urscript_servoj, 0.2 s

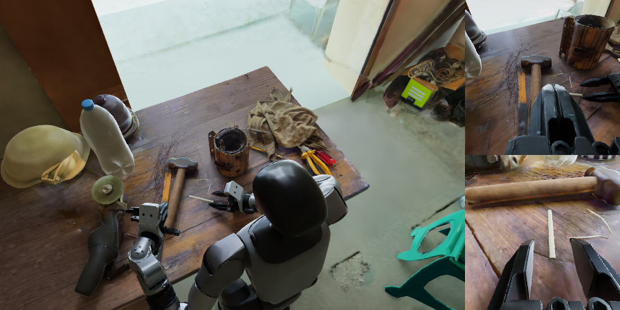R joints -42 -34 76 -11 49 1 -27, 258 66 23, 61 73 -31, 77 -64 0, 35. L joints 17 47 56 -38 -53 50 -49, 225 218 166, 77 -56 -30, -59 -81 1, 0. Camera -216 217 973, 52 -24 -82, -42 -91 0
servoj([-0.7283, -0.5895, 1.3251, -0.1868, 0.8564, 0.0165, -0.4695]) # right
rq_move(145) # right
servoj([0.2968, 0.8257, 0.9760, -0.6562, -0.9281, 0.8640, -0.8591]) # left
rq_move(255) # left

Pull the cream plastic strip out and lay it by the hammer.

servoj([-0.7322, -0.5918, 1.3203, -0.1938, 0.8640, 0.0214, -0.4733]) # right
